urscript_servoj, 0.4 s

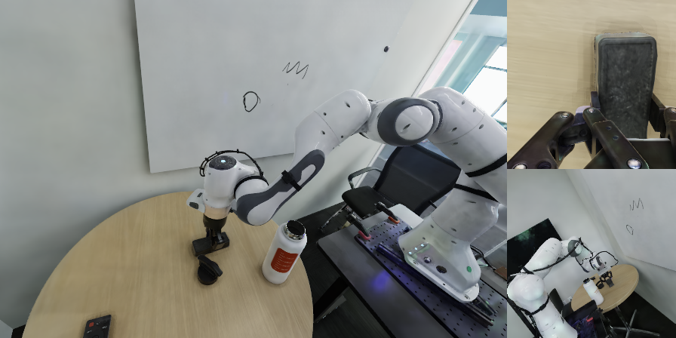R joints 41 68 19 -78 -28 141 -19, 580 -390 20, -1 0 -100, 3 100 0, 48. Camera 793 7 655, -52 -66 -55, -84 49 21
servoj([0.7176, 1.1865, 0.3298, -1.3541, -0.4808, 2.4670, -0.3279])
rq_move(115)

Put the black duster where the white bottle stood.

servoj([0.7114, 1.1936, 0.3320, -1.3539, -0.4760, 2.4698, -0.3340])
rq_move(51)
